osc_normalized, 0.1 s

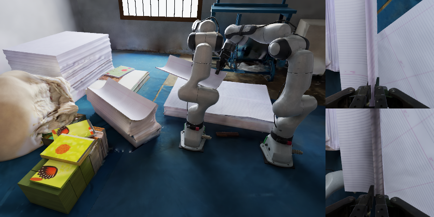R 399 160 343, -46 27 -85, 73 -43 -53, 8. L 516 360 342, -46 27 -85, 73 -43 -53, 8. Camera -1055 219 938, 80 21 -56, 25 -97 -1

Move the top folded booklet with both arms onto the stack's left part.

[-0.054, 0.010, -0.033, 0.000, -0.003, -0.077, 0.99, 0.004, -0.030, -0.031, -0.002, 0.002, -0.078, 1.00]
